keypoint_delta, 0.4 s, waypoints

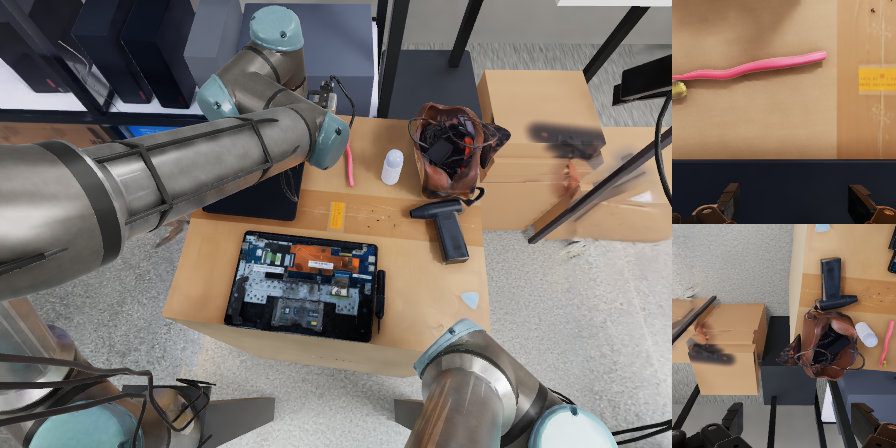R 359 324 301, 2 86 50, -100 1 2, 88. L -88 694 488, 0 100 0, -12 0 -99, 87. Camera 769, 0 91 41, 100 0 0

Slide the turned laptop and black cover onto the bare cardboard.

R500500500504500500495500500 L535505496502500506500500497
